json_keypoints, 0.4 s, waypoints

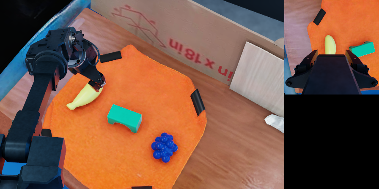R 303 176 90, 22 -1 -98, -5 -100 0, 56. Camera 20 -167 843, 37 28 -89, 60 -80 0
{"arm": {"points": [276.5, 177.0, 207.0, 304.9, 213.5, 90.0, 300.9, 138.0, 89.9]}}

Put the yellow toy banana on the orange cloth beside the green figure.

{"done": true}
